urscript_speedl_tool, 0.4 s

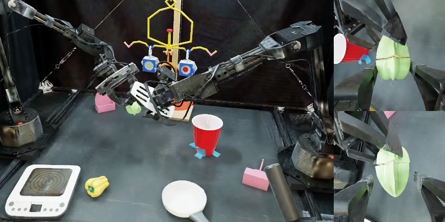R -84 466 874, -55 55 62, 78 61 15, 61. L -96 467 910, 54 63 -56, -82 56 -15, 45. Camera 618, 2 47 88, 100 -4 0

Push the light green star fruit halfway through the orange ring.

speedl(in_tool([0.000, 0.000, 0.000, 0.00, -0.01, 0.00]), a=5) # right
rq_move(39) # right
speedl(in_tool([0.000, 0.000, 0.000, 0.00, 0.00, 0.00]), a=5) # left
rq_move(85) # left
